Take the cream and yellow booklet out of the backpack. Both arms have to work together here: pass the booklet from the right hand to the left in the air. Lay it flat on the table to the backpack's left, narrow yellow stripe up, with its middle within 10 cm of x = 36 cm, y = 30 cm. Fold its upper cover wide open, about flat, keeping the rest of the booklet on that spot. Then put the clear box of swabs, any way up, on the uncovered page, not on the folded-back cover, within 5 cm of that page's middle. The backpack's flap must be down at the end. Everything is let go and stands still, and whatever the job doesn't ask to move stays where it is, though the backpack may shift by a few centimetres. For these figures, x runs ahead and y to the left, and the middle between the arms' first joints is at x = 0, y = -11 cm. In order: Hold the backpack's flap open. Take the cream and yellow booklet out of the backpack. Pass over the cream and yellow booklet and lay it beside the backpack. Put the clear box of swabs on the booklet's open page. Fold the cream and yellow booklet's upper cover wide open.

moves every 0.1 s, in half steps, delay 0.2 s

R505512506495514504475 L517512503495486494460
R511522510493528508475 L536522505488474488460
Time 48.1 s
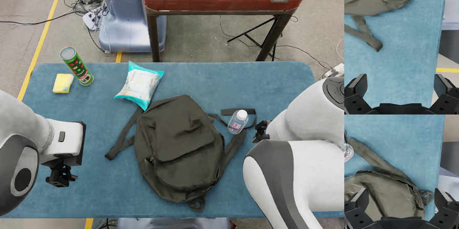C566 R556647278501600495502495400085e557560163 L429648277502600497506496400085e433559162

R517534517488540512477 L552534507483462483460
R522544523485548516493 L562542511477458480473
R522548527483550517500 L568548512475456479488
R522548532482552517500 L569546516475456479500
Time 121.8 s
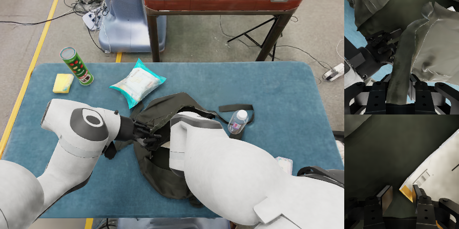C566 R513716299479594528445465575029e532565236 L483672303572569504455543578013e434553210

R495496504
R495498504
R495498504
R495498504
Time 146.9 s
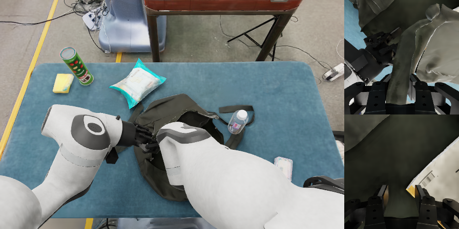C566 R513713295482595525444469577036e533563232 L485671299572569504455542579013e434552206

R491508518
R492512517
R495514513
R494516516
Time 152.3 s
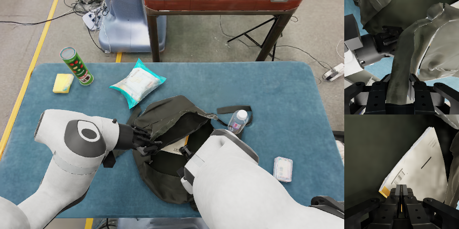C566 R505712300460571558455430556001e529562228 L484668296573568506455540580013e433552200

R476488476497502508499 L497512541492500502490
R479490474494502507499e497492475 L498514538493500503490
R481492474494502507499e498492477 L501514530493500503490
R485492472494502507499 L501516526493500503490
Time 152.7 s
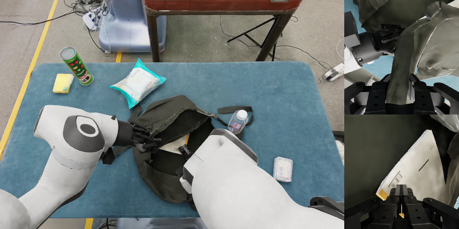C566 R504711301460571558456430555001e529562227 L484667299573568506456541580013e433552202

R486496471494502507499 L502516523493500503490
R489496472494502507499 L502516523493500503490
R491498471494504507499 L502516523493500503490
R492498473494502505499 L503516521493500503490
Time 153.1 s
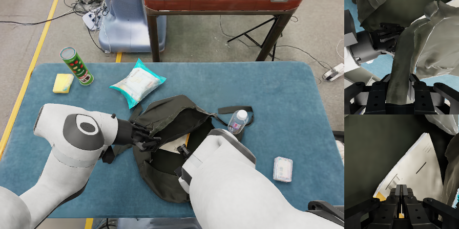C566 R503711301459571558456429555001e528562226 L484667300573568506456541580013e433552203

R495498476 L502516514495500503490
R499496483 L503514507
R502494490 L503510501
R503492496 L501502497
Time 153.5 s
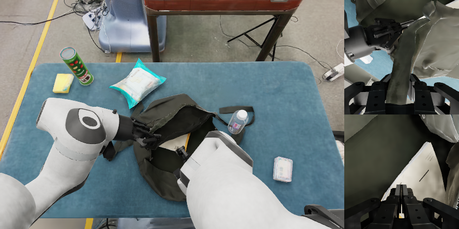C566 R502711298459571557458430557001e528562225 L484668302572569505455542579013e434552206

R502490499 L500496496
R500490500 L498494496
R498492501 L498492496
R500494500 L498492496
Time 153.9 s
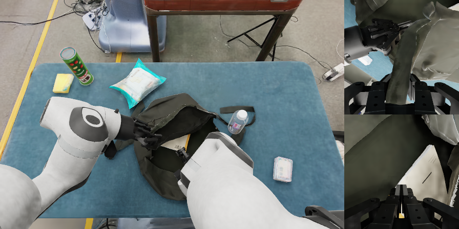C566 R502711297459571557458430558001e528562225 L484670303572569503455543578013e434552209

L498492496
L498494496
L498494496
L498494496
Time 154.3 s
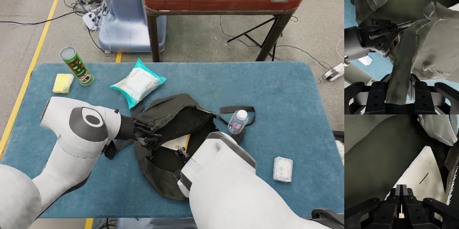C566 R502710297458571557459430558001e529561224 L484670303572569503455543578013e434552208

L498494496
L498496496
L497498495
L499500494
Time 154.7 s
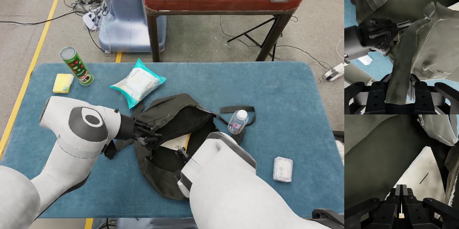C566 R502710297458571557459430558001e529561224 L484669303572569504455543579013e434552208

L499500494
L498502496
hold
hold
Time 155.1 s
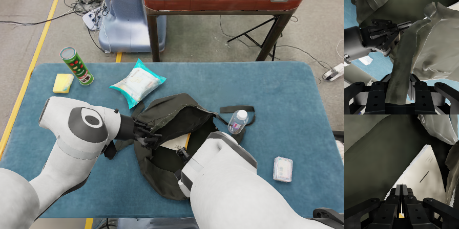C566 R503710297459571557458430558001e529561225 L484669302572569504455542579013e434552207

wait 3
R488502508 L500504500
R482502517503500501499 L499508498
R474504525 L501512497
R471504533504500503499 L501514497
R469508539 L502512499
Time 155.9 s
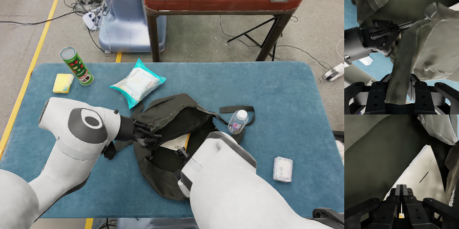C566 R502710298458571557458429557001e529561225 L484669302572569504455543579013e434552207

R471514542503502501499e447526509 L503510501
R471520542e441532510 L504508503
R470524540501504502499 L504508503
R473526532 L504506503
